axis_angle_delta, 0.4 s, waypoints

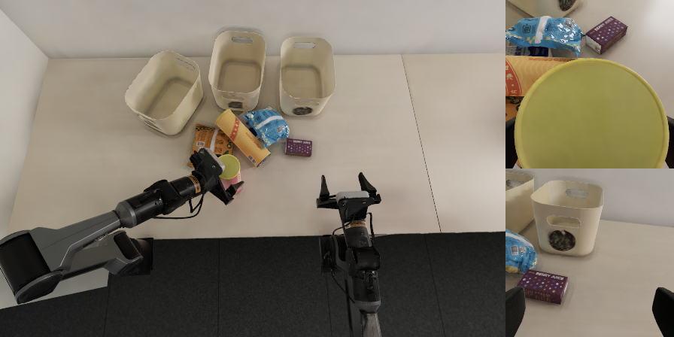R 181 -292 177, 96 1 -29, 3 -100 7, 95. L 211 24 168, 47 -58 -66, -78 -62 -1, 95. Camera -20 -35 919, 30 -1 -95, -2 -100 1

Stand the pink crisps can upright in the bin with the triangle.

left position: 0.0 0.0 0.1; rotation: -0.98 0.04 0.17 0.4; gripper: 7.3
